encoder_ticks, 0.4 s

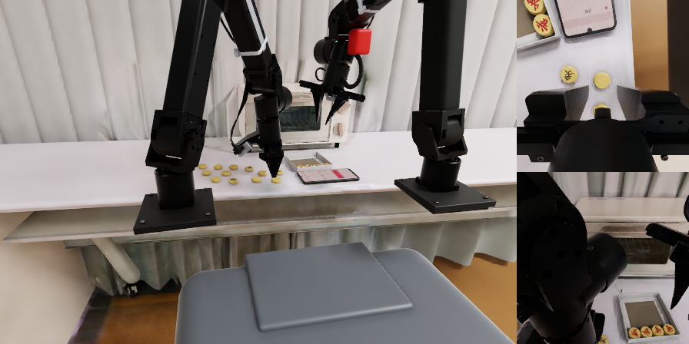R joints 15 99 73 -64 -17 46, 279 -110 161, -11 27 -96, 52 84 18, 22. L joints -41 114 60 -31 4 -118, 254 22 34, -2 -12 -99, -99 16 0, 39. Camera -470 174 352, 91 -14 -40, -15 -99 0
2222,3177,2880,1317,1850,2573,22,1584,3341,2730,1692,2088,702,39

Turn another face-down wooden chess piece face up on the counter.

2222,3177,2880,1317,1850,2573,23,1578,3354,2735,1703,2097,692,40
